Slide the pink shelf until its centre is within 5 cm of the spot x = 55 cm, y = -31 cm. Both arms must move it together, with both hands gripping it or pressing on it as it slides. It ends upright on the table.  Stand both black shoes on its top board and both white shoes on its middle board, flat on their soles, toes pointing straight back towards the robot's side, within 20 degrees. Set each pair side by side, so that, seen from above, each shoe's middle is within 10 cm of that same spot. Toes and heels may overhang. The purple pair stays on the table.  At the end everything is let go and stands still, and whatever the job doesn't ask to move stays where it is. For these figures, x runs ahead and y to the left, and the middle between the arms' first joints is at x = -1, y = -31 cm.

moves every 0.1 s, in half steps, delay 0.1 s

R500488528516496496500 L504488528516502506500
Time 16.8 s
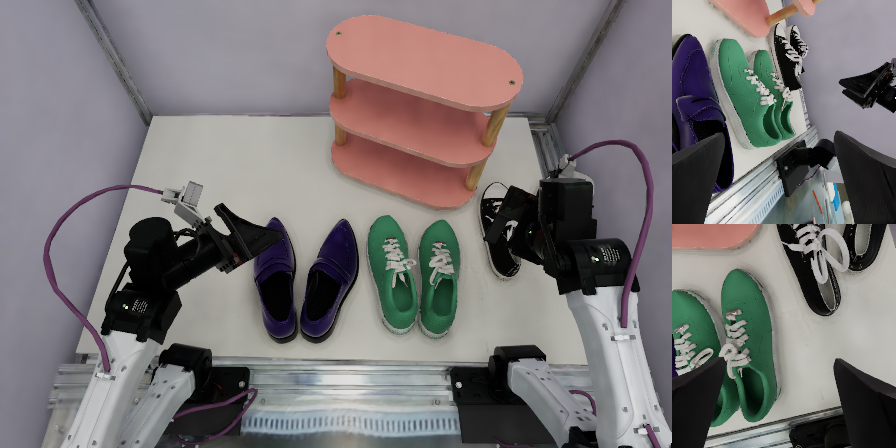C559 R577675351513572568592518464089 L467667346570522568548415479089

R502476558532492492500 L506478554532502510500
R502474558532492492500 L506476554532502510500
R502466568538490490500 L510468568542504512500
R502462570540490490500 L514464574548506514500
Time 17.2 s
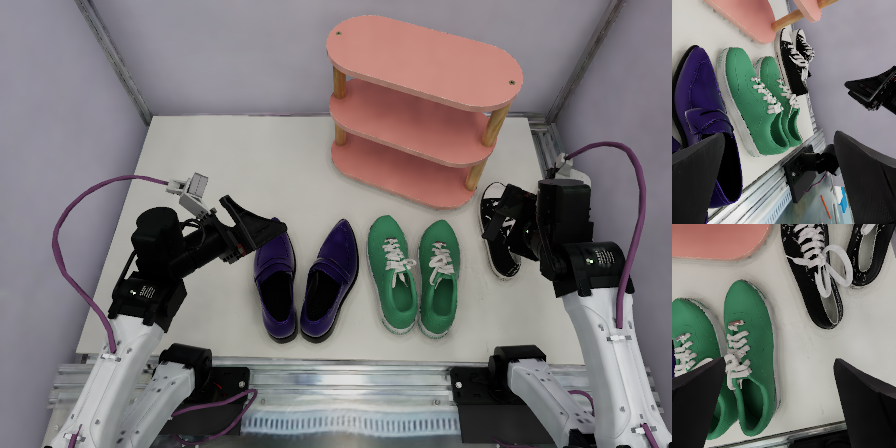C559 R577675356512566574593518469089 L468669353569523569551417477089

R502464576544488488500 L518462590554508518500
R502466562536492490500 L514462572546506514500
R502462562538492490500 L514456572548506512500
R502458564540492490500 L514442576552506512500
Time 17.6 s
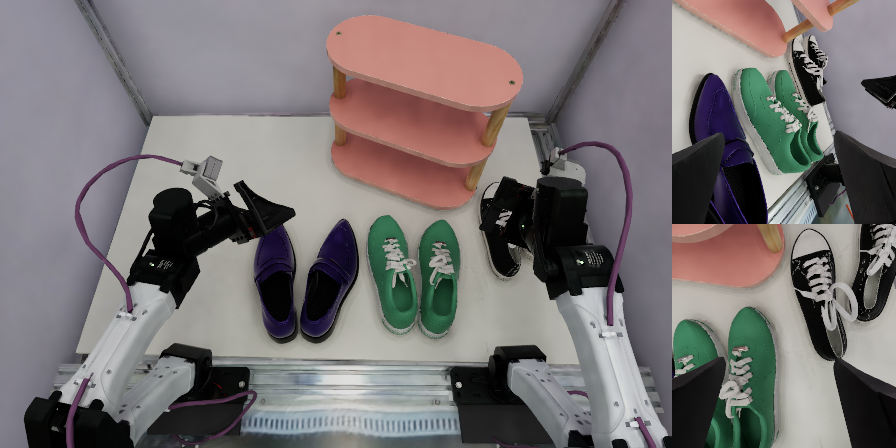C559 R577675363511556582595518475089 L470673364569522568556424468089

R502462570544490490500 L520438592558508514500
R502464560538492492500 L518440580552508512500
R502458562542490490500 L518444580552508512500
R500452566544490490500 L518436580554508510500
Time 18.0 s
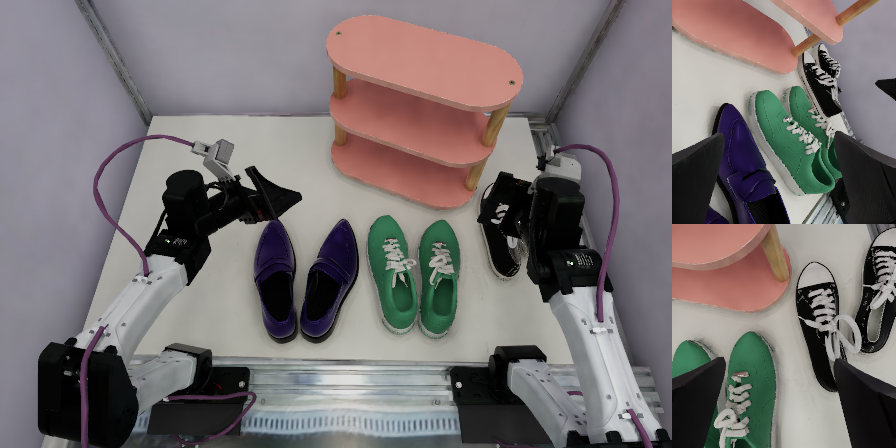C559 R578675370510545589597517481089 L472675375570519569560432458089

R500454570548488488500 L522436594556510510500
R500456558540490490500 L520442576548510508500
R500450560544490490500 L522446574548510510500
R500450562544490488500 L522444576550512510500
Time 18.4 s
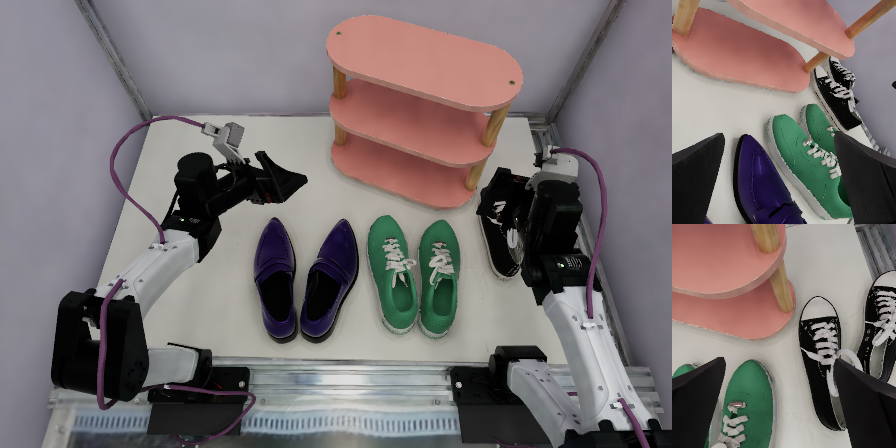C559 R578674377508531595598515487089 L474675388570515570562440450089

R500452564548488488500 L526444590554512510500
R500454552540490490500 L522450568546512508500
R498446550544490488500 L522452566546512508500
R496442552546488488500 L522448570548512510500
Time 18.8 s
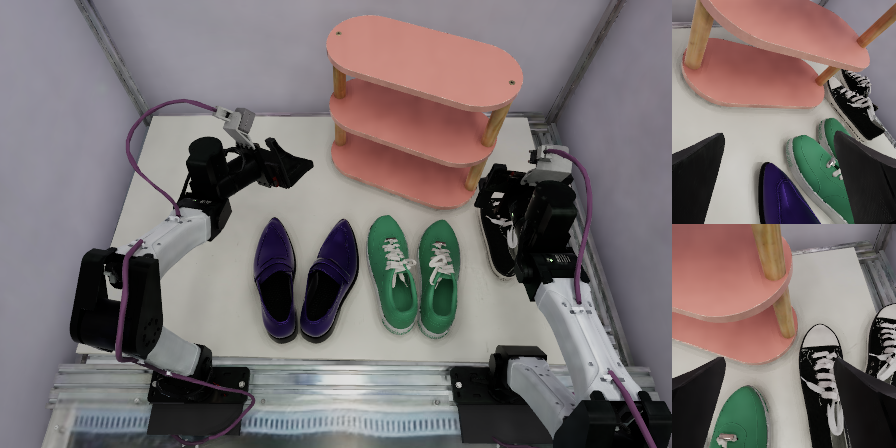C559 R578675384505520598599512492089 L476677399572511569563449442089

R498440556550488486500 L524448588552512510500
R500448546542490488500 L520456570544510508500
R500454544540490488500 L520460568542510510500
R498452544542488488500 L520458572544510510500
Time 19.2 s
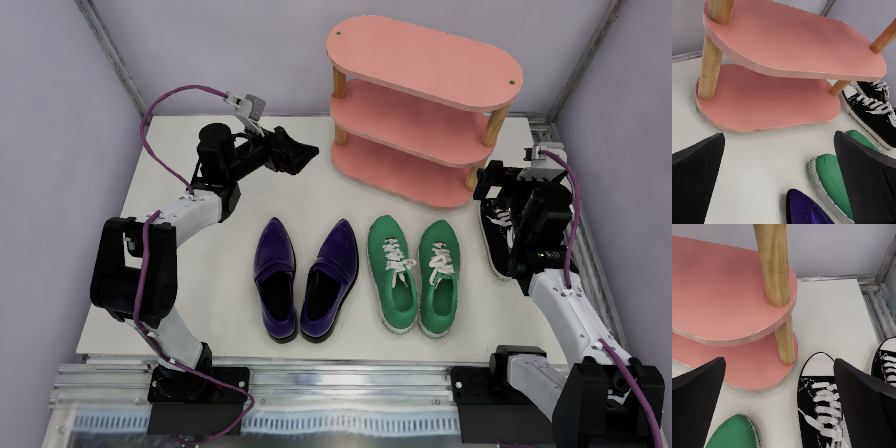C559 R579674390502507600600508498089 L478678411574506567563459434089

R502462552542488486500 L522454588550510512500
R500470540534490488500 L518460570542508510500
R500470528528492490500 L518466566540510512500
R498462520526494492500 L518462570542510512500
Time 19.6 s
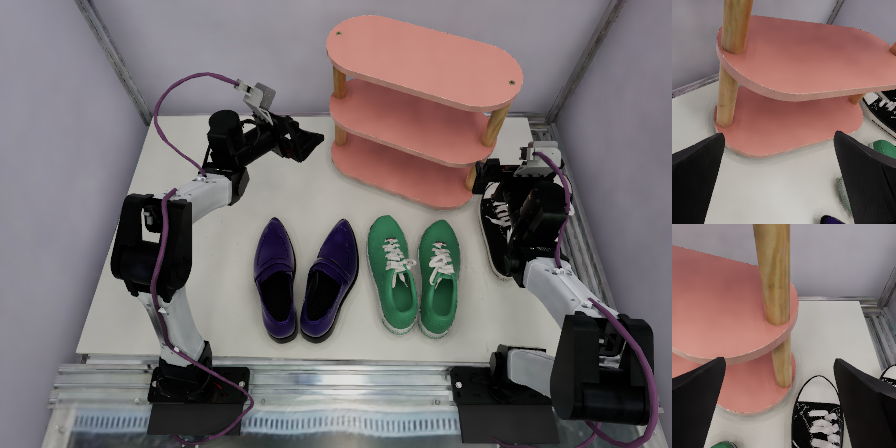C559 R579677397497499600600504503089 L481679422575502566563470429089

R502468518522496494500 L520460582546510512500
R504482516516498496500 L516468568540508510500
R502484510512498496500 L512472556534508510500
R502478506512498496500 L510464546532506508500
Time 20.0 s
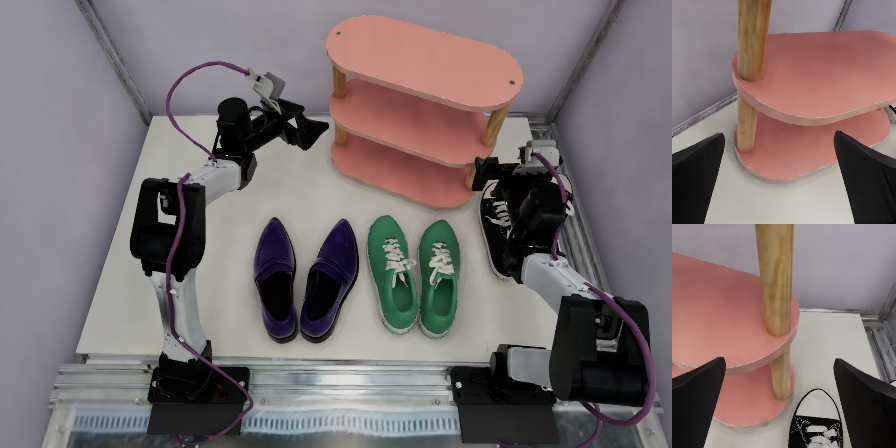C559 R579677399496495600600502504089 L483681434577499564562482424089

R500476502512498496500 L510456544532506506500
R502478502510500498500 L510460536528506506500
R500482502510500498500 L508466530524506504500
R500484502508500498500 L506468526522504504500
